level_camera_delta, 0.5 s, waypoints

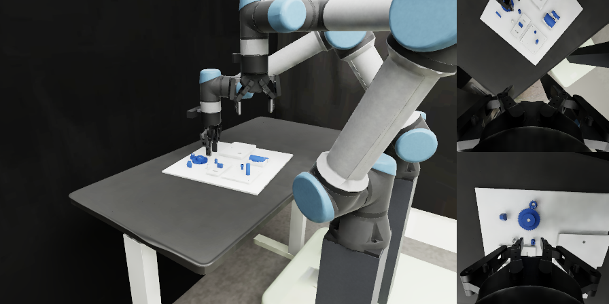R -65 466 1213, 0 100 0, 43 0 90, 40. L 74 239 931, 3 100 -3, 98 -2 22, 85. Camera 527, 0 37 93, 100 0 0

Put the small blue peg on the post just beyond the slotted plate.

R517503495500503500500 L500500500
